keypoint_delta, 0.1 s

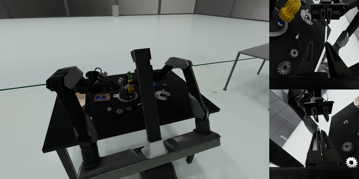R -23 462 829, -84 -12 -54, -44 73 52, 3. L -100 470 780, 81 27 52, 54 -69 -48, 22. Camera 680, 0 53 85, 100 0 0

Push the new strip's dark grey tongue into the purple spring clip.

R501498501498502501501496497 L502497497506488492504496498
